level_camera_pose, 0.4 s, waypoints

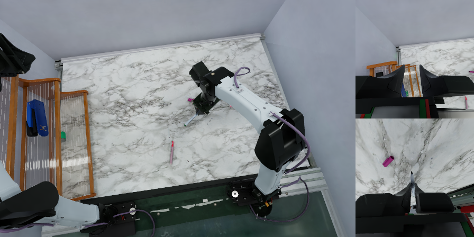R 91 697 226, 2 100 2, 70 0 -72, 11. L -464 418 309, -4 44 90, 100 3 4, 42. Camera 766, 0 96 27, 100 0 0
R523674307502600502570500428011 L384604327496544590600503504042

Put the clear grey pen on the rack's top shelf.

R510669300501600501590499457000 L403608317501541591600503497041
